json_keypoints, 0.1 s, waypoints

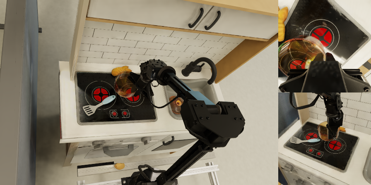R 299 -17 137, -1 -1 -100, -79 -62 1, 7. Camera -3 249 765, 40 -37 -84, -15 -93 34
{"arm": {"points": [299.7, -16.2, 257.0, 309.4, -9.1, 136.9, 288.2, -25.7, 137.2]}}

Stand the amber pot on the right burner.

{"arm": {"points": [277.3, -50.5, 240.9, 286.5, -45.9, 120.9, 270.0, -57.2, 120.9]}}
